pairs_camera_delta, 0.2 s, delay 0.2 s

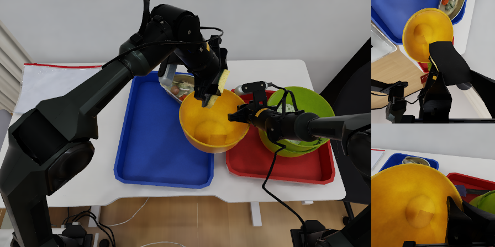R 179 -48 770, -21 -24 95, 97 -18 17, 8. L 79 -104 586, 45 25 86, 27 -95 13, 55. Camera 849, 0 -45 -89

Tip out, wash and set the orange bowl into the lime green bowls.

R: position x=-4 y=-16 z=-8 rotation rx=+4.2 ry=-1.2 rz=+0.6 grip=-8 | L: position x=+5 y=+3 z=+1 rotation rx=-0.9 ry=+0.3 rz=-0.1 grip=-37
